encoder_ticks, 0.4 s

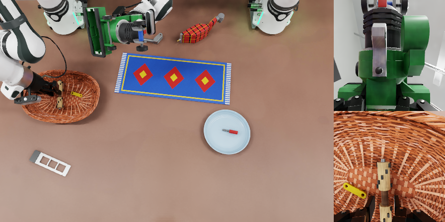R joints -33 9 31 -148 15 149 -21, 414 -498 59, -8 21 -98, 11 -97 -21, 34. L joints -82 45 0 -101 136 75 137, 308 -181 356, 72 -33 61, -66 -7 75, 41. Camera 844 27 1039, -33 -2 -94, -2 100 -2
1678,2151,2396,364,2219,3745,1806,34,1113,2557,2047,897,3598,2904,3606,41

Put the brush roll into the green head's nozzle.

1685,2185,2394,348,2208,3800,1808,34,1113,2557,2047,897,3598,2904,3606,1
